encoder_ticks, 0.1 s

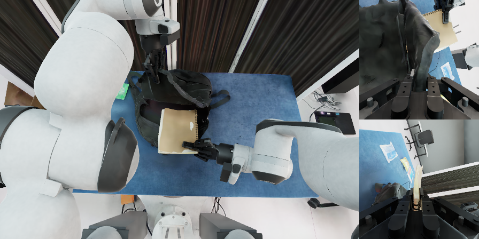R joints -29 8 25 -161 96 104 73, 352 -44 155, 23 96 -16, 31 9 95, 10. L joints -24 40 19 -68 -21 75 59, 579 74 241, -53 -9 -85, -81 36 47, 11. Camera 189 -3 834, 36 -1 -93, 3 -100 2
1717,2143,2327,218,3138,3234,2873,10,1773,2505,2263,1278,1810,2898,2719,11

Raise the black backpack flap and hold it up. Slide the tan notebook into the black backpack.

1755,2170,2351,255,3219,3298,2896,0,1773,2505,2263,1278,1810,2898,2719,0
